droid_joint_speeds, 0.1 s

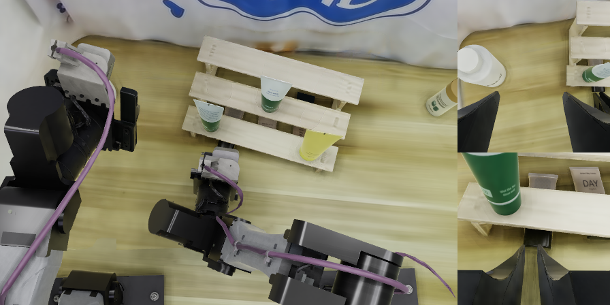R joints 69 107 39 14 71 53, 257 16 28, 95 -16 -26, -17 -98 -3, 13. L joints -6 57 54 -31 9 6, 301 175 223, 80 -25 -54, -29 -96 1, 70. Camera 80 6 905, 20 -1 -98, -3 -100 0

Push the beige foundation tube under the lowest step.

[-0.09, 0.05, -0.10, 0.54, -0.02, -0.33, 0.86, 0.00, 0.00, 0.00, 0.00, 0.00, 0.00, 0.19]
